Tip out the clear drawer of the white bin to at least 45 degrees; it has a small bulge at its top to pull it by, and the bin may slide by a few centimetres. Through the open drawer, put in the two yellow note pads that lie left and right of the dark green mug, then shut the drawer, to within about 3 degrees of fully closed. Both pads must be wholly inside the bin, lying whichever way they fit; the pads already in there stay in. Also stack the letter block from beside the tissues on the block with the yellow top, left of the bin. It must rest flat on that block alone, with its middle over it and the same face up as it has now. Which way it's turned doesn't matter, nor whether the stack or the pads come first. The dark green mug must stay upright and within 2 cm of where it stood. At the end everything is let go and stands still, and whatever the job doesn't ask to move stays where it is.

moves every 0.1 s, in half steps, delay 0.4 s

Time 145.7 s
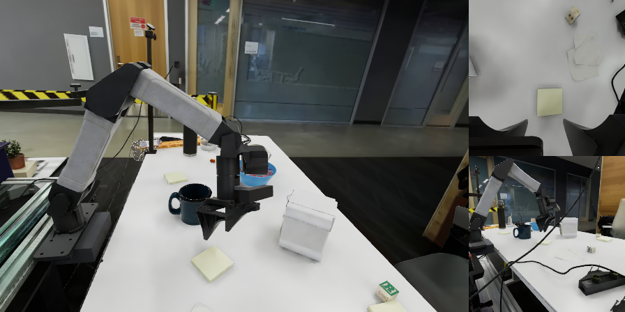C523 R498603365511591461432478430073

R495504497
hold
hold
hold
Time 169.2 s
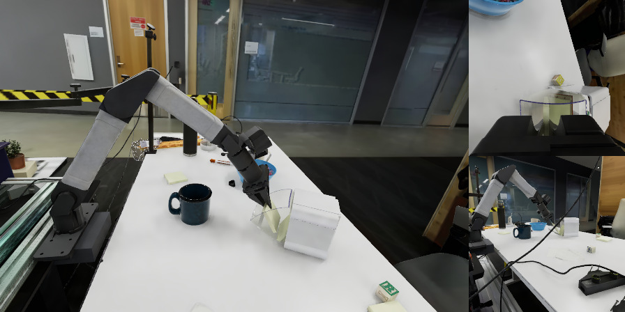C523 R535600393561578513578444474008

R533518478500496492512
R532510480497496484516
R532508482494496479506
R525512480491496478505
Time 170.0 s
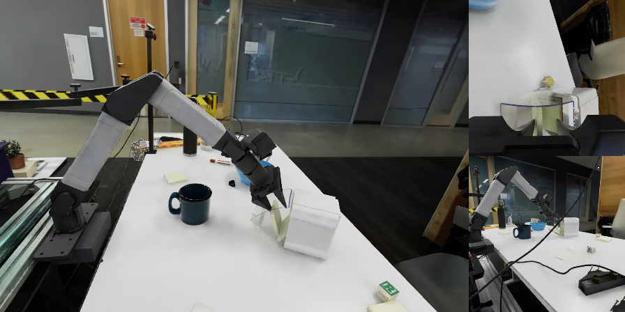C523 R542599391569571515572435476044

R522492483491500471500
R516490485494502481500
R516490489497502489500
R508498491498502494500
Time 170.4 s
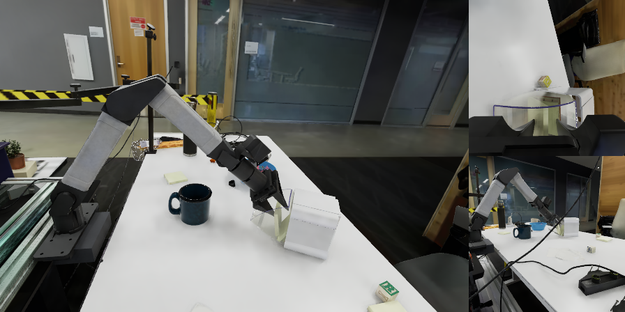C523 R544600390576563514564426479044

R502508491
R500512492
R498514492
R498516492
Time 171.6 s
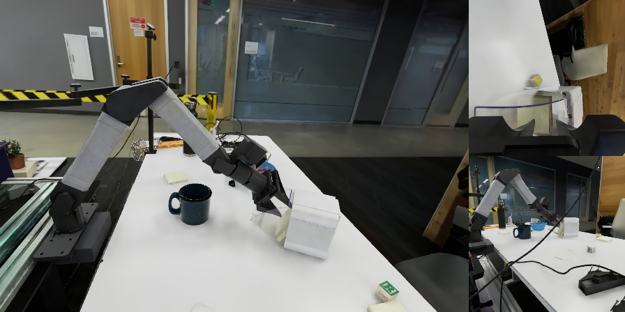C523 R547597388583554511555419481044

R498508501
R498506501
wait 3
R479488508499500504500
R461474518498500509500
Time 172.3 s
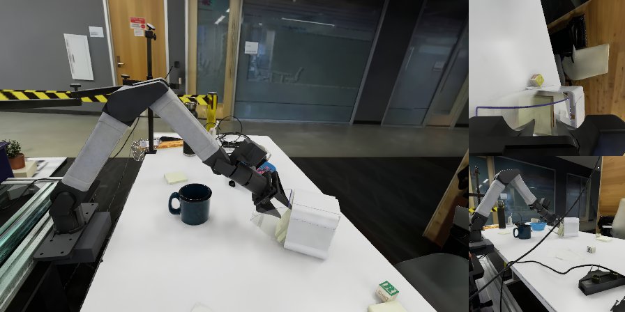C523 R547598388583555511556419481044

R433448526504500520500
R415408536510500526500
R408374542514500527500
R406366541517502528500
R406396543510492534500
R400428542504484541500
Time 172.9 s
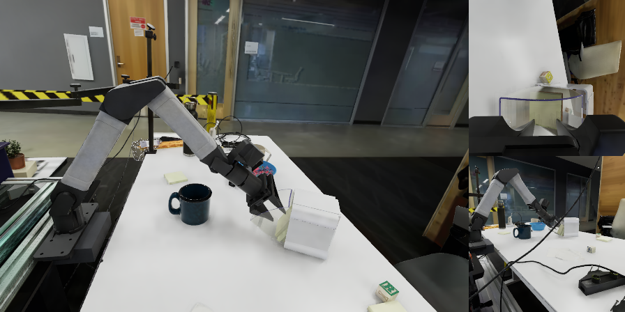C523 R540600388577563510563425483044

R413462536501482537500
R406486536500482535500
R403490539498480530500
R399484545500478527500
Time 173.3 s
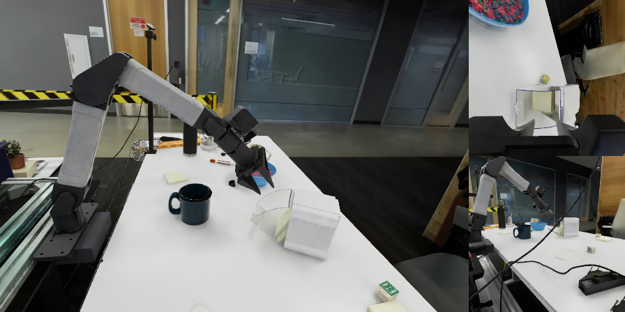C523 R528581394568572514573435482044

R420476540501482518500
R420482539501482518500
R415492536499482519500
R404498541499478523500
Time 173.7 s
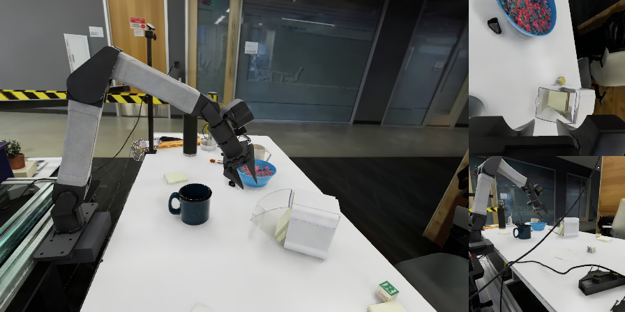C523 R517583398554583516584448489044

R421492536501482518500
R424490537501482518530
R422490540501482518530
R410494548500480521518
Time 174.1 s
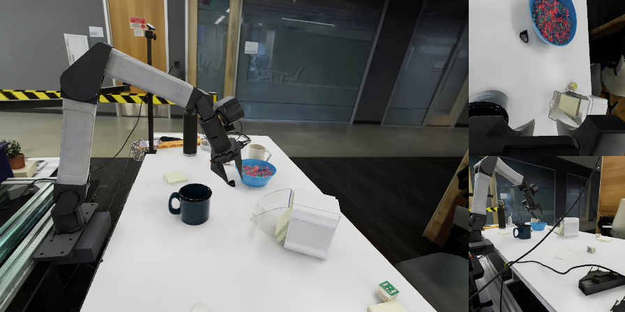C523 R504585404541589519591459498044

R425490541501484516500
R427492541501484518500
R427494543502484520500
R420498553502484522500
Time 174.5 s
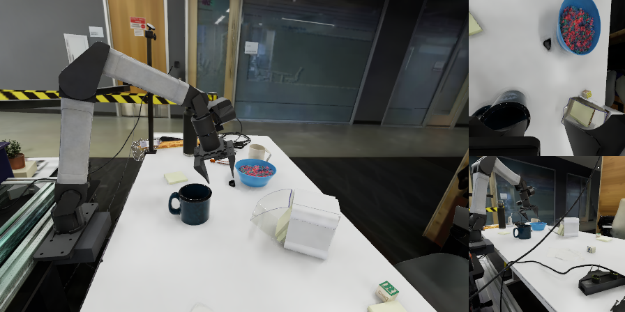C523 R494587410529594519595469508075

R435494549503486518500
R439500554502488520500
R442504557501488523500
R438508571499486525500
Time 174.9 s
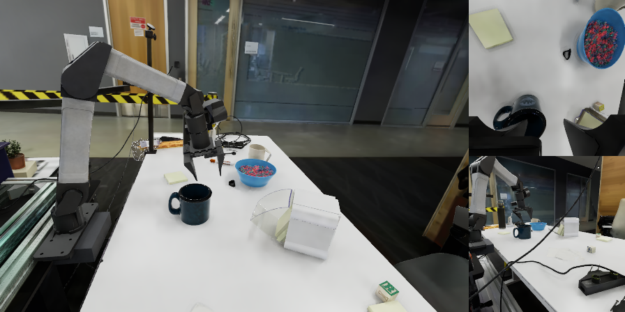C523 R485589415519596519596478517074

R447502562502488520500
R450500563502490520500
R453500566502490522500
R451504579501486525500
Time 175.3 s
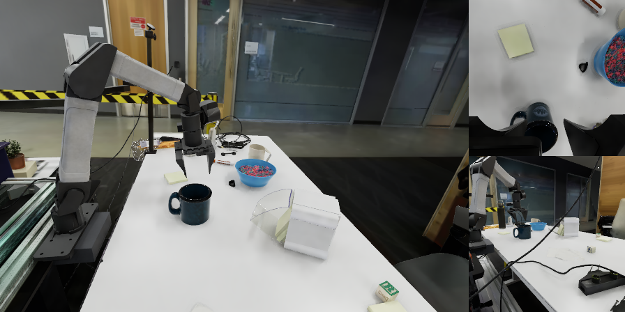C523 R474592423505598517596490528074

R455500568502488520500
R453502566501488523500
R453504566499488523500
R453508579499486525500
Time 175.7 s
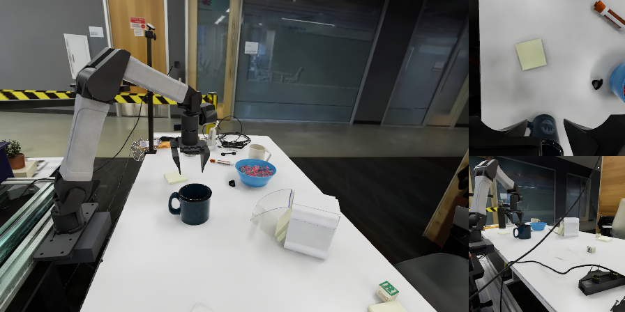C523 R469595431495599515594499534074

R457504565500490521500
R455508557499488523500
R459508550499488525500
R461510551499488525500
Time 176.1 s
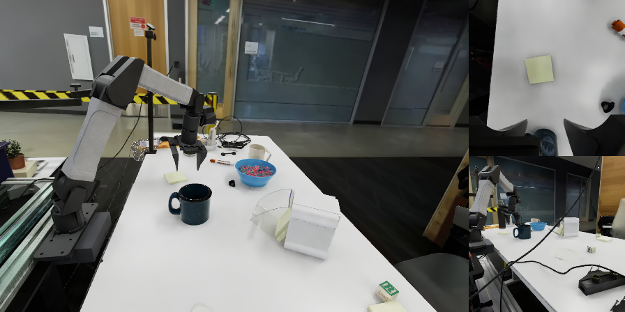C523 R464598441484598512590510542074

R462512549501486523500
R466500533503490516500
R472498525503494510500
R479500521504496505500
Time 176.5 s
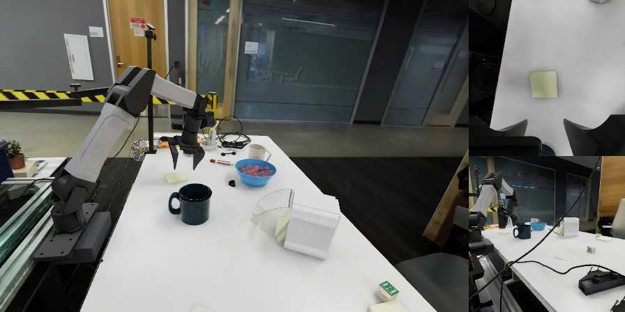C523 R459603450473596508586520547074

R484504524506498505500
R487508525505498503500
R489508526507498502500
R490508528506500500500
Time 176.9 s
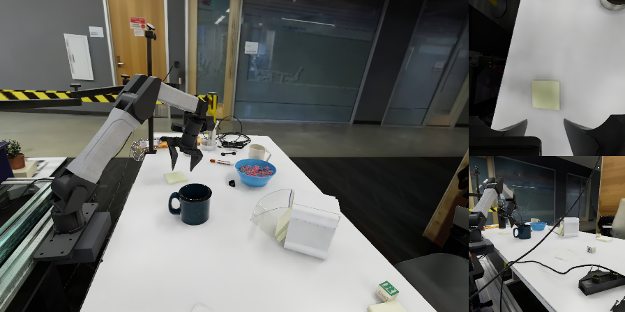C523 R456606454466594505582527550074

R490508528508500500500
R490508528506500500500
R490506524507500502500
R491502517
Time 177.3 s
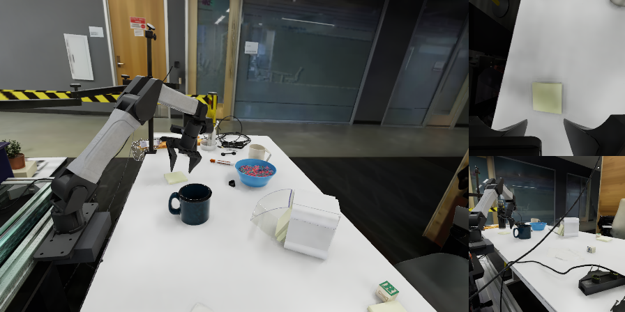C523 R454608455465593504581529551074

R491498517
R493496517
R493494517
R492494515
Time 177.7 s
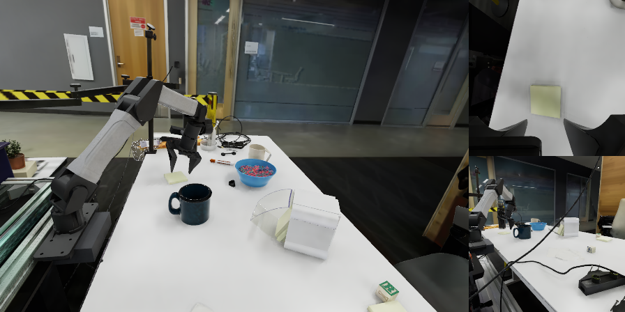C523 R454610456465593504581528551074

R494494514
R495496512
R498496509
R502496506
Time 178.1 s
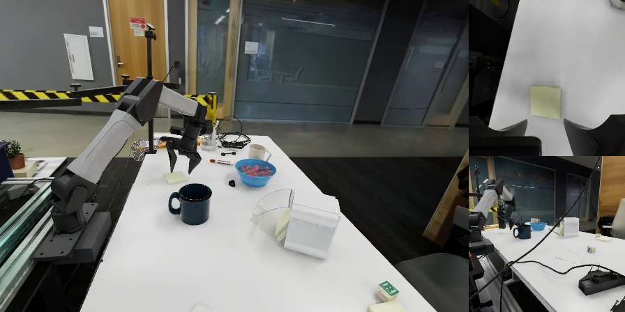C523 R454610456464593505581528552074

R503496503
R503496503
R502496501
hold
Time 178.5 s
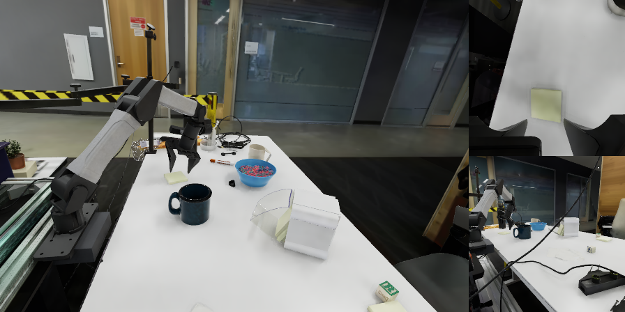C523 R453610458463593506581528552074

hold
hold
R494514516
R489528533
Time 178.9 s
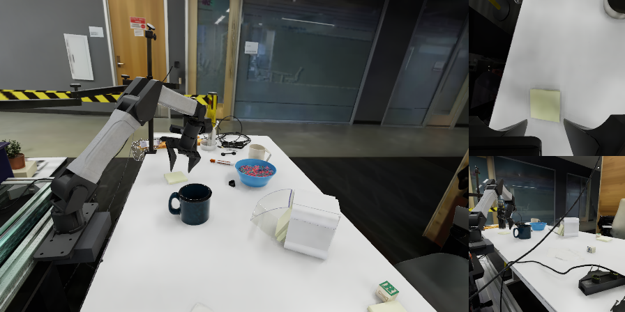C523 R453610458464593507581527552074

R488534531
R488536516
R492526500
R496520495
R487520485
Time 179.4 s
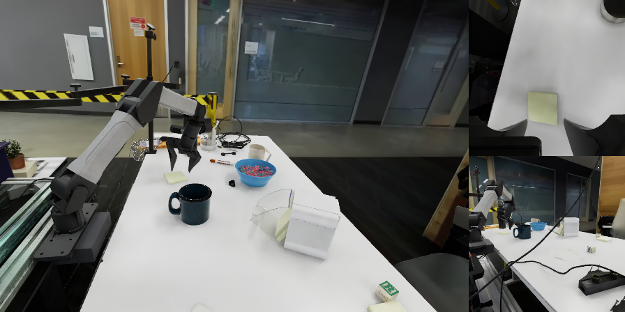C523 R453611461464593508581527552074

R477518478
R472508477
R468500478
R466500477498502501500
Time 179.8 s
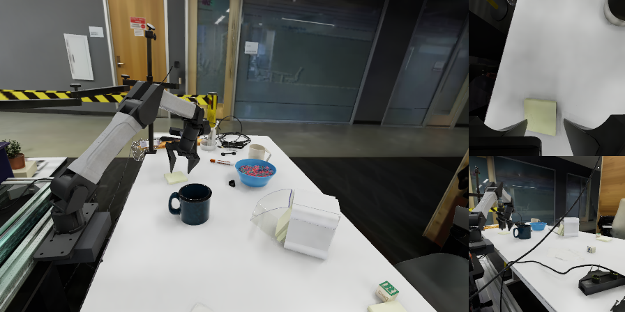C523 R451615463464593507581527552074

R461500474496502499500
R462508472495500497500
R466516470495500497500
R471514473494500500500
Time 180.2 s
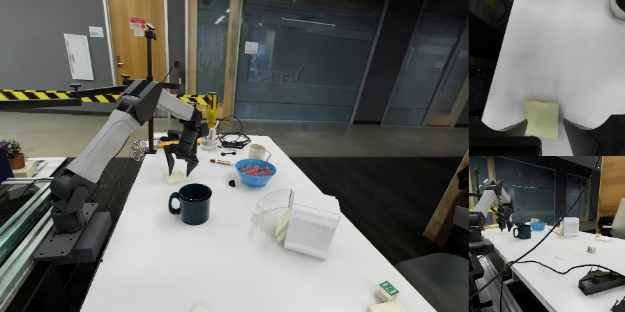C523 R451617462467594511582523553074

R472518471492500500500
R471524467490500501500
R471528465488500502500
R470532463488500502500
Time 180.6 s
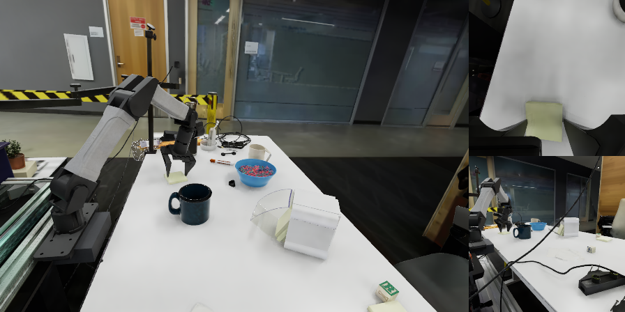C523 R449617462471595513583518553074

R470536461486500502500
R468540457485500505500
R471540459485498505500
R473540458483498505500
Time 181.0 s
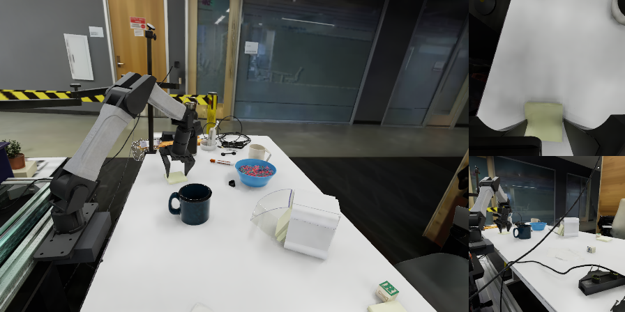C523 R449618462475596515583513553074

R473540458483498505500
R473540458483498505500
R473540458483498505500
R473540458481498506500
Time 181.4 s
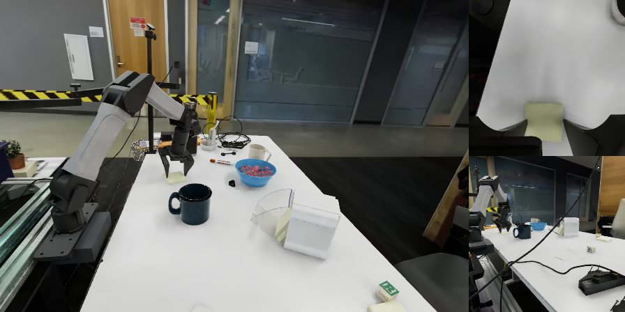C523 R448618461476596517584512553074

R473540458481498506500
R473540458481498506500
R485540469482496503491
R494538481485496500491
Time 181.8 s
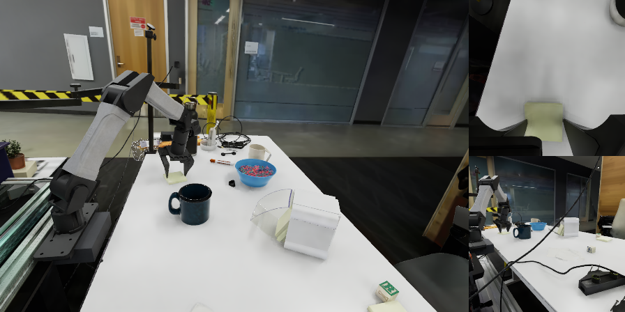C523 R448618461477596517584511553074

R499536484488496495493
R502536485491496492493
R501532483497496484494
R501528483504496478494
R496524478508498471494
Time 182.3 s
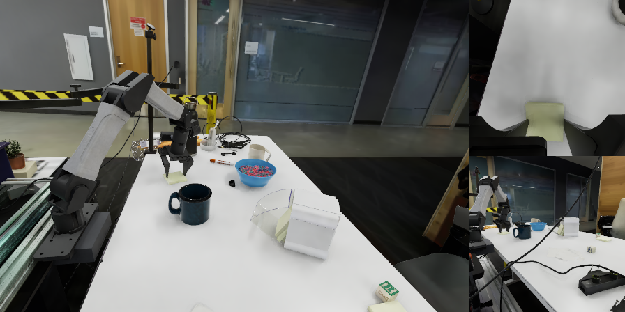C523 R448618461476596516584512553069

R493522475511498466504
R489522470510500464490
R488522466508500464504
R485526463508502464500
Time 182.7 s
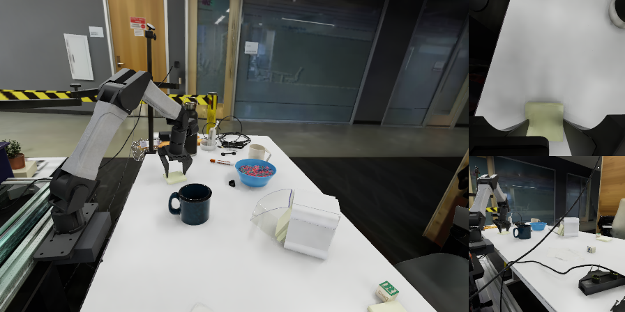C523 R448617461484597520584503554067

R481530458507502467500
R478532454508502464500
R477536452507502467500
R476540449507502467500
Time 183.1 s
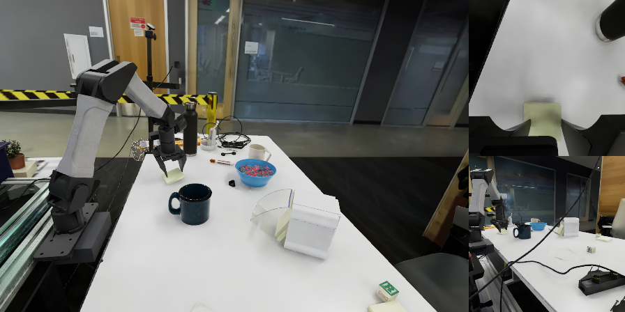C523 R447614460501595531582482554060

R476544447507500467500
R476546447507500467495
R476548447505500467495
R476548449507498467494
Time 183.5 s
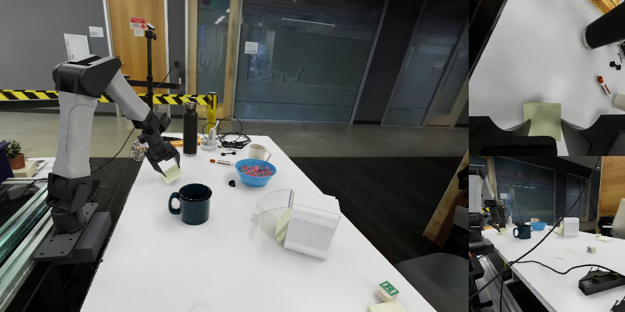C523 R445612460521588544575457550060

R477546452506496465504
R480544454504496472490
R483544457498496478490
R484542459495496483504
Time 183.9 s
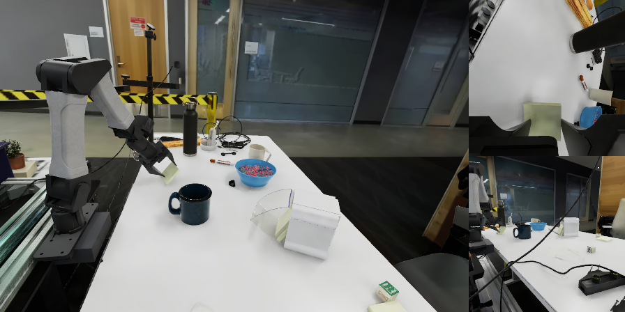C523 R443610459542571557561431540059

R485546456491496484500
R478542454492496481500
R474536456496496478500
R467528451490496488500
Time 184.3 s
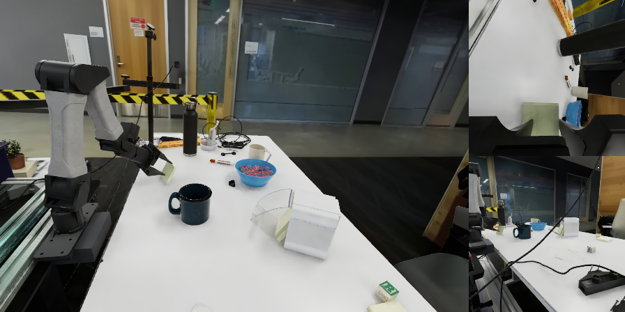C523 R441607459554553566547417529051

R462518451485498500500
R463506455481500512500
R467494458479502521500
R478486467479504521507
